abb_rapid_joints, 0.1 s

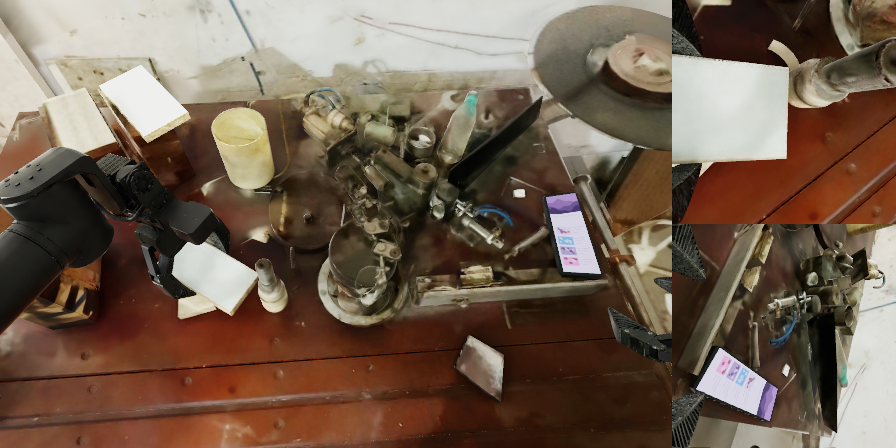R joints 7 -11 -44 -131 26 49 87, 381 -434 125, 75 31 -58, 41 -91 4, 95. L joints -73 47 -79 -71 6 -11 -84, 485 229 44, -20 -27 -94, -84 55 2, 86. Camera 171 28 743, 50 -3 -86, -7 -100 0
T_ROB_R: MoveAbsJ [7.5,-10.7,-44.2,-131.4,25.8,49.1,86.7], vmax, fine, tool0;
T_ROB_R: g_MoveTo 94.6;
T_ROB_L: MoveAbsJ [-73.0,46.8,-79.5,-71.1,5.7,-11.3,-84.3], vmax, fine, tool0;
T_ROB_L: g_MoveTo 85.6;

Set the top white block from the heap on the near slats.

T_ROB_L: MoveAbsJ [-72.6,54.3,-78.9,-79.8,6.8,-10.3,-84.1], vmax, fine, tool0;
T_ROB_L: g_MoveTo 44.2;
